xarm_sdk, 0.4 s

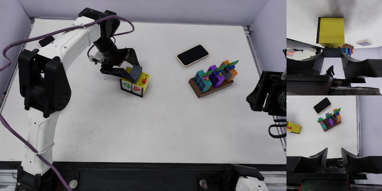R 214 -331 253, 71 -6 -70, -7 -100 1, 52. L 387 30 103, -19 -45 -87, 92 -39 0, 62. Camera -2 8 698, 44 -3 -90, 0 -100 3
right.set_servo_cartesian([214.0, -331.2, 252.7, 179.4, -45.5, -3.7])
right.set_gripper_position(466)
left.set_servo_cartesian([387.4, 29.8, 103.3, -180.0, 29.4, 67.4])
left.set_gripper_position(552)

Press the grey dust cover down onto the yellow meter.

right.set_servo_cartesian([214.0, -331.3, 252.5, 179.4, -45.3, -3.7])
right.set_gripper_position(463)
left.set_servo_cartesian([387.5, 31.2, 94.1, -180.2, 28.7, 67.3])
left.set_gripper_position(183)
